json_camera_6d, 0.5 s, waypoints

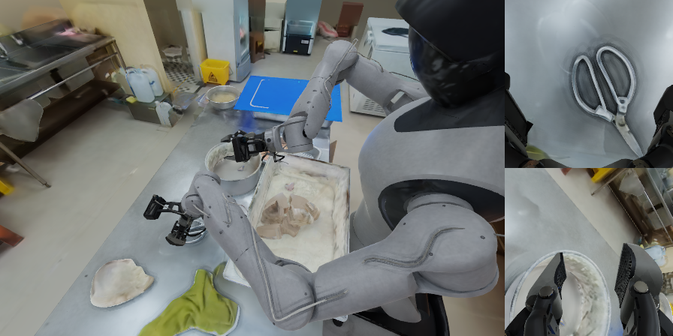R -92 -62 715, -95 15 29, -17 -98 -6, 50. L -250 199 742, -49 55 68, 11 -73 67, 121. Camera 773, 0 -67 -75
{"right": {"position": [-0.092, -0.062, 0.715], "rotation": [-0.273, 0.105, -0.956, -0.174, -0.983, -0.058], "gripper": 0.050}, "left": {"position": [-0.250, 0.199, 0.742], "rotation": [-0.866, -0.401, -0.298, 0.110, -0.735, 0.669], "gripper": 0.121}}

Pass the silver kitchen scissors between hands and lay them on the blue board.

{"right": {"position": [-0.092, -0.062, 0.715], "rotation": [-0.273, 0.103, -0.956, -0.173, -0.983, -0.057], "gripper": 0.050}, "left": {"position": [-0.225, 0.213, 0.786], "rotation": [-0.932, -0.183, -0.313, -0.079, -0.740, 0.668], "gripper": 0.121}}
